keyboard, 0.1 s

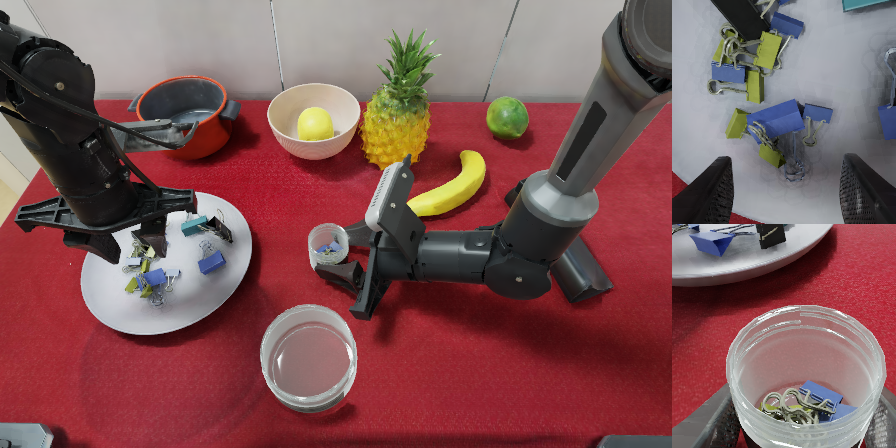R -9 433 268, -84 44 31, 35 1 94, 51. L -235 374 240, -6 100 -1, 98 6 18, 45. Camera 458, -1 81 59, 100 1 0

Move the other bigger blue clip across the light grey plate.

R> x4 L> a2 s1 i1 q4
